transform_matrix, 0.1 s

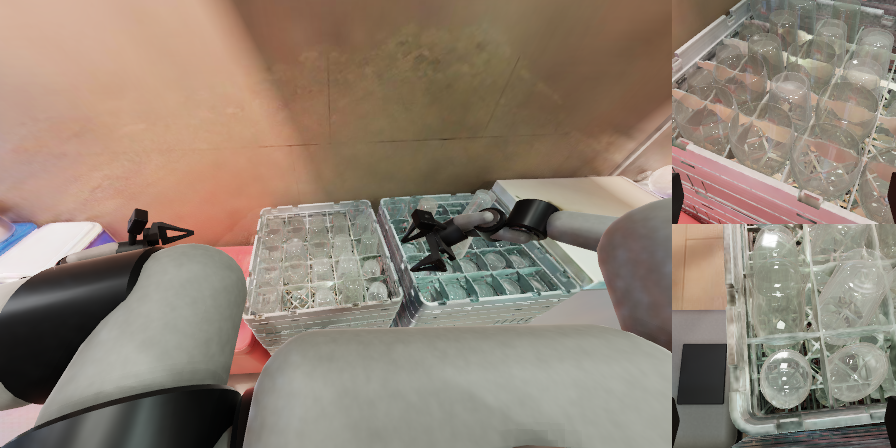R 394 -138 959, 0 69 -72, 100 0 1, 90. L 425 436 977, 49 -80 -35, -85 -52 0, 89. Base. Camera 64 61 1410, 70 -1 -71, -2 -100 0
right matrix: -0.008 1.000 0.001 0.394 0.723 0.005 0.691 -0.138 0.691 0.006 -0.723 0.959; gripper: 0.090
left matrix: 0.178 -0.855 0.488 0.425 -0.299 -0.519 -0.801 0.436 0.938 -0.004 -0.348 0.977; gripper: 0.089
base: 0.000 0.000 0.000

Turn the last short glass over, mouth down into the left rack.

right matrix: 0.012 1.000 0.015 0.392 0.671 -0.019 0.741 -0.151 0.741 0.001 -0.671 0.969
left matrix: 0.178 -0.854 0.488 0.425 -0.300 -0.520 -0.800 0.436 0.937 -0.004 -0.349 0.977; gripper: 0.090
